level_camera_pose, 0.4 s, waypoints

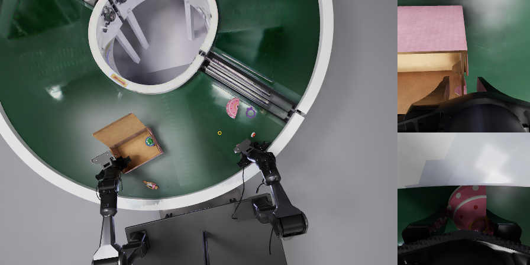R 236 1174 -38, -12 98 14, -78 -1 -63, 52. L -359 1102 -81, -28 88 39, -87 -5 -49, 36. Camera 1189, 1 100 4, 100 -1 0
R559793241488598514422499437052 L410775230472588539413495451036

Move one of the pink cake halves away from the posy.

R559793241488598515422500437050 L410775230472587540413495450036
